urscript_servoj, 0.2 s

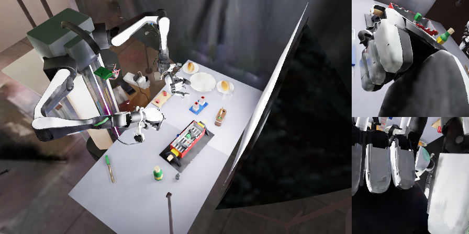R joints -10 -52 49 -135 23 57, 370 -77 151, -36 21 -91, -53 -85 2, 20, tips 33 93 71, 35 46 76, 22 74 4, 40 70 -7, 51 71 -24. L joints 86 -52 52 1 -83 154, 412 274 132, 73 26 -64, 36 -93 3, 72, tips 31 -116 86, 33 -18 89, 20 -70 21, 33 -71 6, 48 -69 -7. Camera 799 -554 1161, -28 49 -83, 87 50 0
servoj([-0.1684, -0.9143, 0.8474, -2.3610, 0.4021, 0.9902]) # right
rq_move(202) # right
set_thumb([0.033, 0.093, 0.071]) # right
set_index([0.035, 0.046, 0.076]) # right
set_middle([0.022, 0.074, 0.004]) # right
set_ring([0.040, 0.070, -0.007]) # right
set_little([0.051, 0.071, -0.024]) # right
servoj([1.4965, -0.9038, 0.9153, 0.0155, -1.4409, 2.6791]) # left
rq_move(71) # left
set_thumb([0.031, -0.116, 0.086]) # left
set_index([0.033, -0.018, 0.089]) # left
set_middle([0.020, -0.070, 0.021]) # left
set_ring([0.033, -0.071, 0.006]) # left
set_little([0.048, -0.069, -0.007]) # left

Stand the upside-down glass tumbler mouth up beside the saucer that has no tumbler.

rq_move(187) # right
set_thumb([0.033, 0.092, 0.071]) # right
servoj([1.5757, -0.9671, 0.8873, 0.0385, -1.5169, 2.7810]) # left
rq_move(57) # left
set_index([0.033, -0.019, 0.089]) # left
